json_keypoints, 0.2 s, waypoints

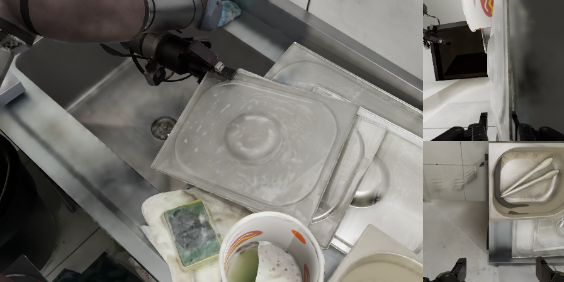R 370 -344 415, 46 0 -89, -1 100 0, 88. L 592 335 24, 11 -99 13, 11 -12 -99, 32. Camera 154 -5 758, 36 32 -88, 66 -75 0
{"right": {"points": [314.6, -344.9, 521.1, 370.6, -398.1, 414.7, 369.7, -290.5, 414.8]}, "left": {"points": [579.6, 453.6, 8.1, 595.3, 332.3, -1.5, 589.4, 338.5, 49.6]}}

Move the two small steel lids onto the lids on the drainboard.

{"left": {"points": [554.9, 451.5, 4.7, 572.3, 330.4, -5.2, 566.1, 336.4, 46.0]}}
